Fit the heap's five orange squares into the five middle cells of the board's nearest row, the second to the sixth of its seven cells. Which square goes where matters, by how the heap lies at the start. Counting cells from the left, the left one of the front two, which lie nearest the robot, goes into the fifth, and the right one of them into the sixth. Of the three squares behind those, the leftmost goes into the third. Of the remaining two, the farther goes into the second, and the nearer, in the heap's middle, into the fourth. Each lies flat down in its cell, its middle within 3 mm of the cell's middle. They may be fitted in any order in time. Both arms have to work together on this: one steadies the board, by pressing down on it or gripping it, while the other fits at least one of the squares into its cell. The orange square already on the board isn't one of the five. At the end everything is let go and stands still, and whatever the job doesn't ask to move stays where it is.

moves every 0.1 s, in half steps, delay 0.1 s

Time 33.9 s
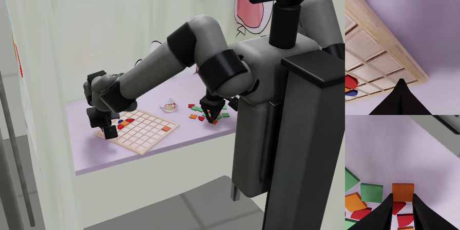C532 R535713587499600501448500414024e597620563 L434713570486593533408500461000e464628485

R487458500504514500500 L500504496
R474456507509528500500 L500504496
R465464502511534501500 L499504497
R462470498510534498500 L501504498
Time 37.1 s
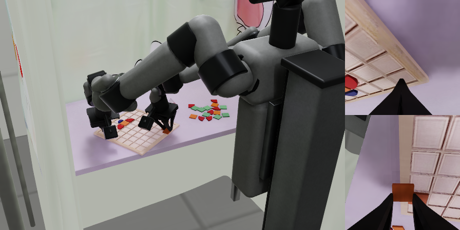C532 R493710567523597510420513558024e562624553 L434713570486593533408500461000e464628485

R481494501 L501504498
R482494500 L503504499
R483494502 L500504496
R481494501e485486494 L498504495
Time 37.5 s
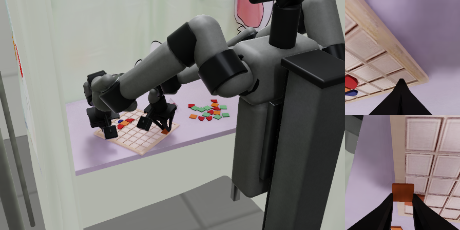C532 R492711568524597510420513559024e560624552 L434713570486593533408500461000e464628485

R484494501e487486495 L501504498
R488492501 L503504499
R490490502 L499504497
R492490503 L498504495
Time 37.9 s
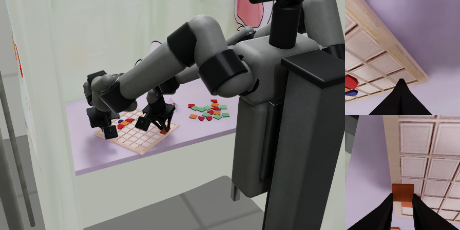C532 R491711568523597511420512559024e559623551 L434713570486593533408500461000e464628485

R492492503 L500504496
R492492503 L499504497
R495494502 L501504498
R496496500 L500504496
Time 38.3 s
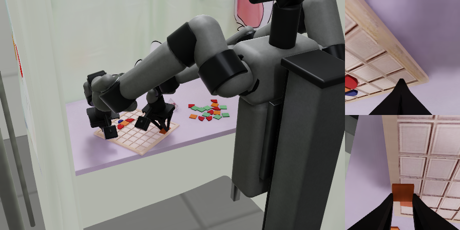C532 R490710568522597511420512558024e559623551 L434713570486593533408500461000e464628485

L500504496
L499504497
L501504498
L500504496
L500504496
L501504498
L503504499
L500504496
R497502501 L498504495
R493506501 L499504497
R490506502 L501504498
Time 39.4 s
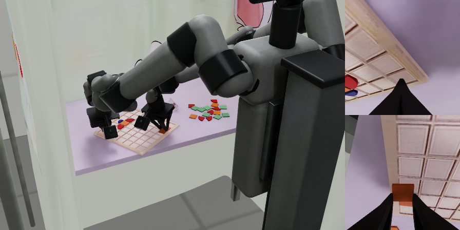C532 R489710568522597511419512558024e558623551 L434713570486593533408500461000e464628485

R491506500 L499504497
R492504498 L498504495
R492502498 L500504496
R496502500 L499504497
